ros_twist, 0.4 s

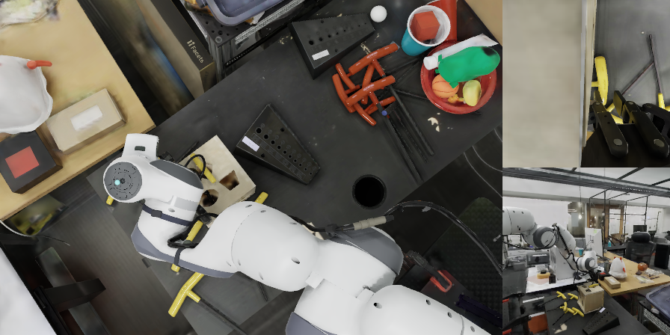R 747 124 29, 11 -13 -99, 15 98 -11, 25. Camera 474 108 1387, 8 -11 -99, -74 -67 1

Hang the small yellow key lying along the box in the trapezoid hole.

twist: {linear: {x: 0.000, y: -0.002, z: -0.022}, angular: {x: 0.00, y: 0.00, z: 0.00}}
gripper: {position: 0.025}
